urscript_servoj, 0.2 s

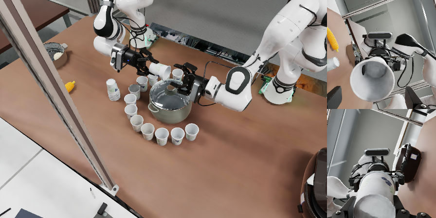R joints 58 14 -35 -122 111 101 -64, 494 -36 372, -1 100 0, 34 0 -94, 56. L joints -21 10 -5 -125 -108 108 68, 487 53 373, 2 -100 0, -34 -1 94, 89. Camera 1142 422 1090, -51 -33 -80, -53 85 -1
servoj([1.0069, 0.2444, -0.6080, -2.1228, 1.9405, 1.7676, -1.1191]) # right
rq_move(96) # right
servoj([-0.3636, 0.1676, -0.0835, -2.1858, -1.8826, 1.8893, 1.1948]) # left
rq_move(1) # left

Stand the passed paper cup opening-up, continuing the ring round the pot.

servoj([1.0071, 0.2407, -0.6081, -2.1293, 1.9391, 1.7668, -1.1208]) # right
rq_move(210) # right
servoj([-0.3901, 0.2204, -0.1007, -2.1181, -1.9027, 1.9231, 1.1955]) # left
rq_move(0) # left
